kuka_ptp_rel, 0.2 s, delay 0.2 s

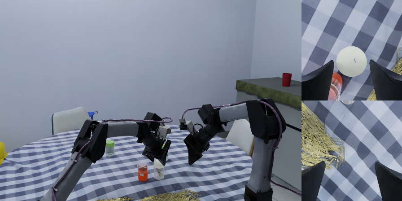R joints 13 87 66 -36 -27 -34, 334 -231 124, 36 55 -75, 83 -56 -1, 83. L joints -49 139 127 -33 0 0, 411 -94 87, 47 -52 -71, -75 -67 -1, 61. Camera -832 165 676, 96 -17 -23, -18 -98 0

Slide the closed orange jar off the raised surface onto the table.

L: PTP_REL {A1 0.95, A2 -7.44, A3 -9.90, A4 3.10, A5 -0.02, A6 -0.32}
L: GRIP(69.8)
